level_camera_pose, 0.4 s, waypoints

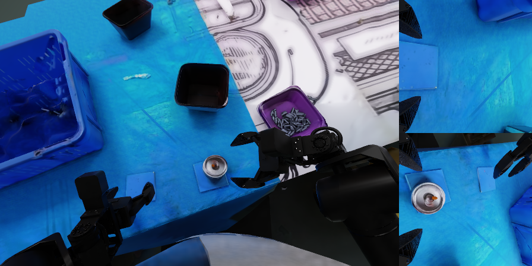R 59 547 97, -71 71 3, 5 1 100, 92. L -240 583 35, -8 84 54, 99 0 14, 92. Camera 649, -5 94 33, 100 6 0
R515637274429571503505501600092 L440646259492584554599500514092

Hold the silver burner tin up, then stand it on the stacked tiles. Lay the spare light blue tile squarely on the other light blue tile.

R513641274429571503505501600092 L440648262493587549599500514055
